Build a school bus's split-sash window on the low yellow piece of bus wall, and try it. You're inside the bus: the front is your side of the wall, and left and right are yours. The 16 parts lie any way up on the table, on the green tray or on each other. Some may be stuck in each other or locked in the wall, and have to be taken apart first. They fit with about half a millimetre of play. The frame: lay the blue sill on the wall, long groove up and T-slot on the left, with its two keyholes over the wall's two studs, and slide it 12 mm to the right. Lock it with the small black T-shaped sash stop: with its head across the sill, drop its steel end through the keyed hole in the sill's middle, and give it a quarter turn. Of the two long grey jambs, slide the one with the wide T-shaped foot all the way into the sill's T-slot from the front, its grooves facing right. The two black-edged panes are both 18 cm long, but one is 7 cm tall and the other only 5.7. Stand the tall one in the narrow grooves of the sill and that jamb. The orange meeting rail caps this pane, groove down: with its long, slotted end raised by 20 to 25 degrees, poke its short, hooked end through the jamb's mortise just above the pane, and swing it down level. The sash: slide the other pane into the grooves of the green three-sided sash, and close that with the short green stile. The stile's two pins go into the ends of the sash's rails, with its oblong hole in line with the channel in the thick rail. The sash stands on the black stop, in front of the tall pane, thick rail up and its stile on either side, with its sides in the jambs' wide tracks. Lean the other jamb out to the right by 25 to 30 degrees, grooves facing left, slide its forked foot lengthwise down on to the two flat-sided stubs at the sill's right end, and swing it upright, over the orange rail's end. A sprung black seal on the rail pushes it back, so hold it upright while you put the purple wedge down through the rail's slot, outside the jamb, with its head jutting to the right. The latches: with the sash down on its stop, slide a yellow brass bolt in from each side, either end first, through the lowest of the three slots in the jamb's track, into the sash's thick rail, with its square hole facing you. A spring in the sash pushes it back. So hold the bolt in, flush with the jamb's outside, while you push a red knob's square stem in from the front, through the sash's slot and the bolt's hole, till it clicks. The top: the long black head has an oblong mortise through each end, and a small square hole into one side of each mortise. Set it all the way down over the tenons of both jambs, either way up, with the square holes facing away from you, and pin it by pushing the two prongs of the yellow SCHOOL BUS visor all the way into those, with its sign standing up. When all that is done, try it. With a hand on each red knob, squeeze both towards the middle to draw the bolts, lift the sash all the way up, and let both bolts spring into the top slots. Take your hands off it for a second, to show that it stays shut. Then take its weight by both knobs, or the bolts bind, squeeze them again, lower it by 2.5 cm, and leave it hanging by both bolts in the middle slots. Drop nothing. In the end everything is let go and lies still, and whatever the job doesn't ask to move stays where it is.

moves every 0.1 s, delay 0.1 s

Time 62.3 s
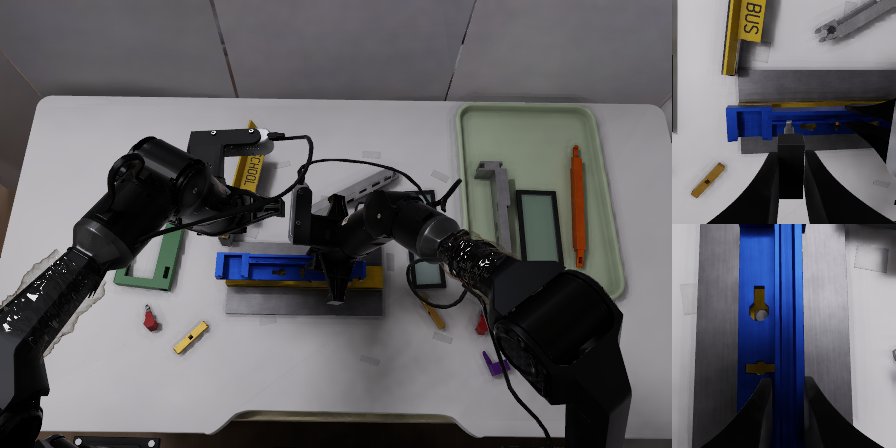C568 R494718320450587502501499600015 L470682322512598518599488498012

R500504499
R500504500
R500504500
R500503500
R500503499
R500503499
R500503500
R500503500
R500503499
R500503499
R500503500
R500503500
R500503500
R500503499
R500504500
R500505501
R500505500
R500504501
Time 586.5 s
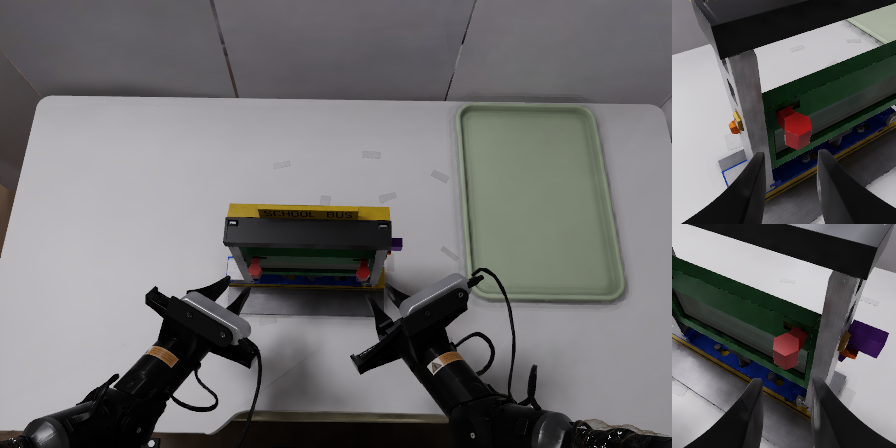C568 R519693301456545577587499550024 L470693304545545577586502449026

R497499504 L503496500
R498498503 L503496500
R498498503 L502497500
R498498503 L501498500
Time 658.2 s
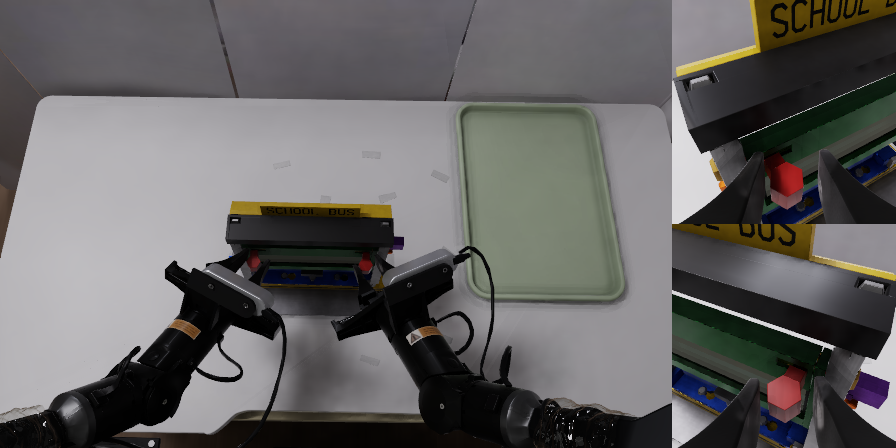C568 R515689310463543582591499542027 L477687312544541580587502451027

R501505500 L489510499497496501500
R506500489 L483505489497497501500
R511494478 L478499479497497501500
R515489469 L474496470496497502500
R515486466 L472499467495497502500
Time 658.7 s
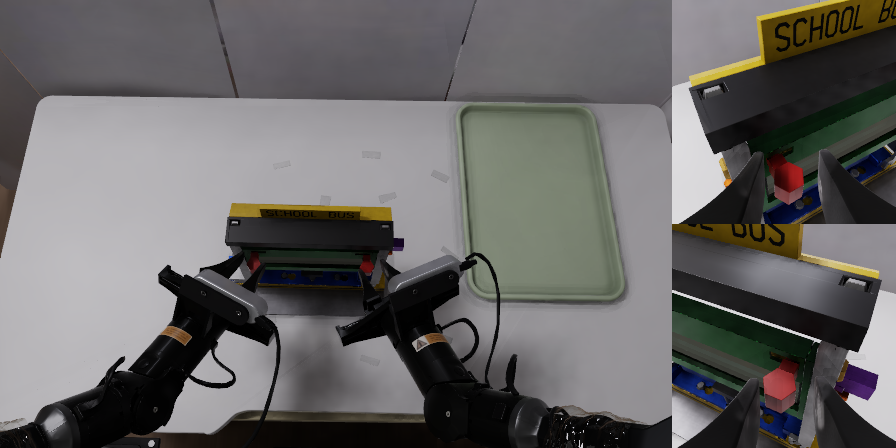C568 R519687306465542583592499540027 L474682307545539581587502451027

R512487464 L472501466494497503500
R510487462497497499500 L472502466494497502500
R510487462497497499500 L471500467495496503500
R511487462497497499500 L472502473499497501500
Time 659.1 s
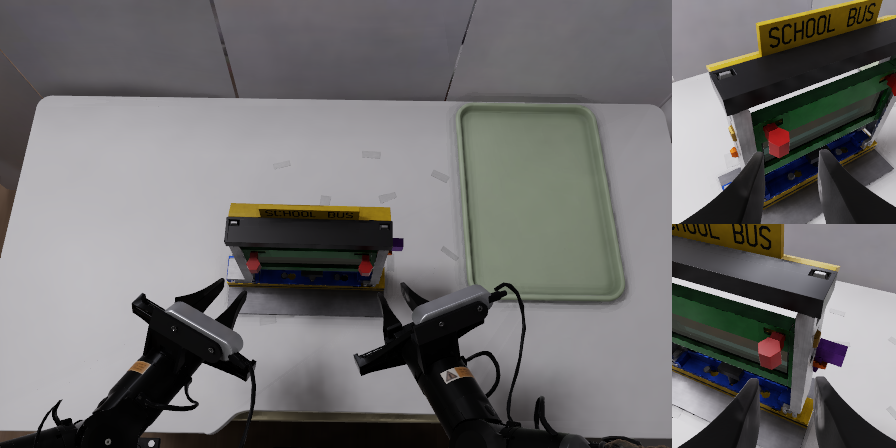C568 R524681295465542584592499539027 L470677296546539579586500450027

R506493473498497499500 L477508485499496502500
R502498484498497499500 L482511495499496501500
R497502491499496499500 L488513500498497502500
R494502492499495499500 L491513500498498502500
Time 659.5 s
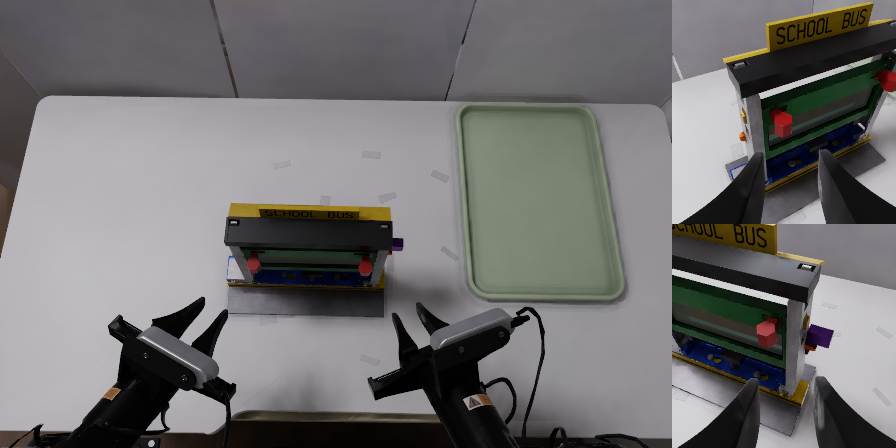C568 R527678290467543584593499537027 L466675292546537581587499451027

R493502492499495500500 L492513500498498502500
R493501492499495500500 L492513501498498502500
R493501493498495500500 L491513501497498502500
R493501493498495500500 L491513501497498502500
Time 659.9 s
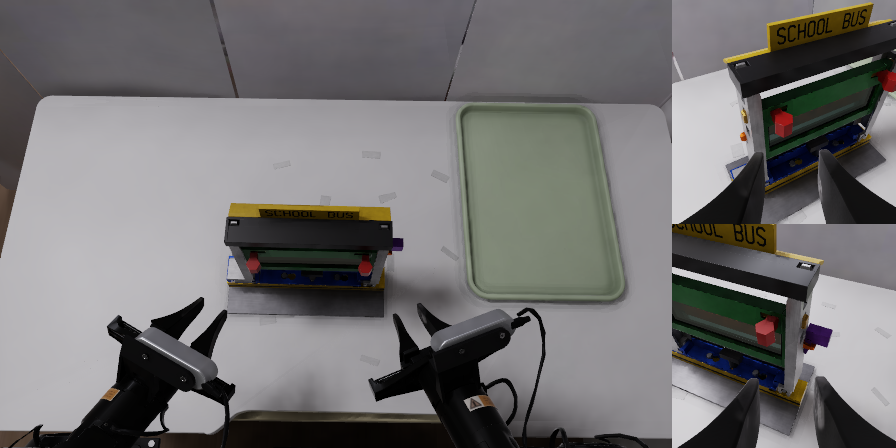C568 R527678290467543584593498537027 L466675292546537581587499451027

R492502493498495500500 L493513500497498502500
R492502492498495500500 L494513499497499502500
R492502492498495500500 L493513500497498502500
R491502492498495500500 L493514500497498502500
R492502493499495501500 L493514500497498502500
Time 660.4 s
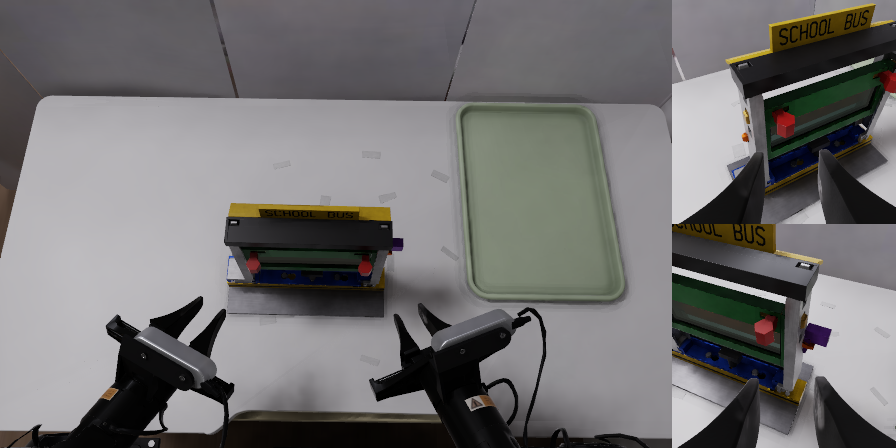C568 R527678290467543584593498537027 L465675292546537581587500451027

R492501493499495501500 L493513500497498502500
R492501493498496501500 L493514500497498502500
R491501493499495500500 L493514500497498502500
R491501493499495501500 L493513500497498502500
R491501493498496501500 L493513500497498502500
R491501493498496501500 L493513500497498502500
R491500493499495501500 L493513500497498502500
R491500493499495501500 L493514500497498502500
R491501493498496501500 L494512500498498502500
R491501493498496501500 L496508500
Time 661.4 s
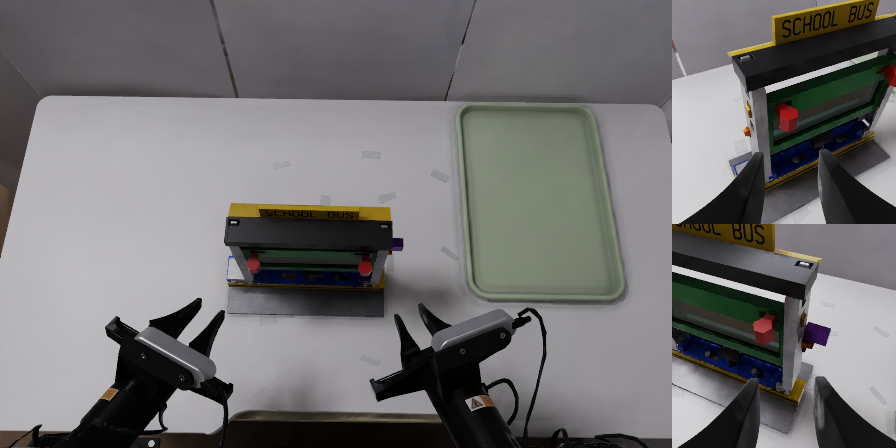C568 R527678290467543584593498537027 L465676292545538581588500452027

R491501493499495501500 L497506501
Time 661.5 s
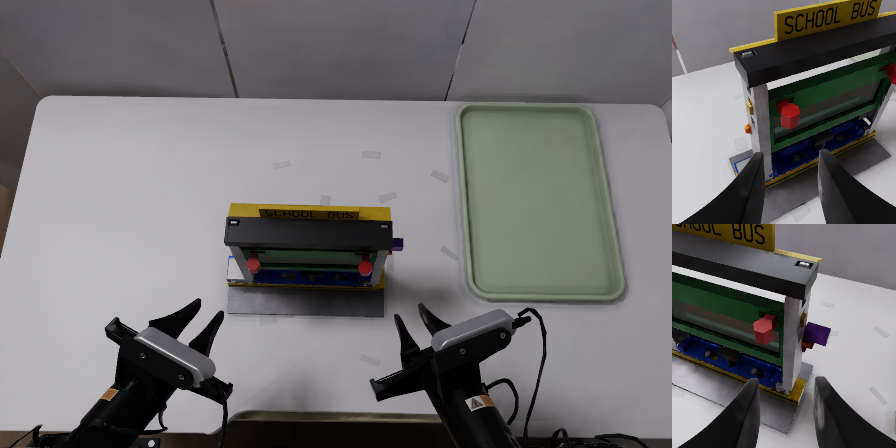C568 R527678290467543584593498537027 L464677292545539581588499452027

done
